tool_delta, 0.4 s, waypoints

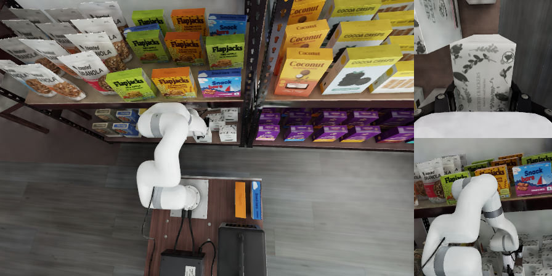R -223 1176 461, 0 100 5, -5 5 -100, 62. Camera 1346, -14 93 33, 99 15 0

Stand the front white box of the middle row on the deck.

R522537448499501518494
